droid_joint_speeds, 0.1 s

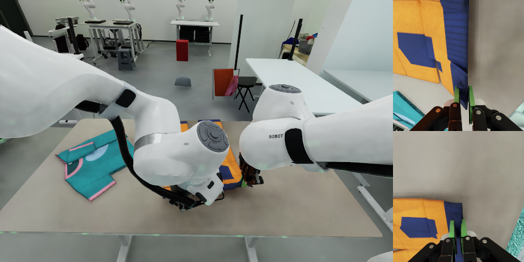R joints 5 -25 33 -156 25 136 101, 311 -173 68, 0 6 -100, -99 -16 -1, 12. L joints -51 -3 -10 -140 26 127 1, 270 58 49, 26 26 -93, -94 -17 -31, 12. Camera -76 6 578, 79 -3 -61, -1 -100 3

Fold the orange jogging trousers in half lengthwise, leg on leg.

[0.19, -0.35, -0.01, -0.24, 0.17, -0.09, 0.00, 1.00, -0.10, -0.08, -0.11, -0.08, -0.08, -0.06, -0.14, 1.00]
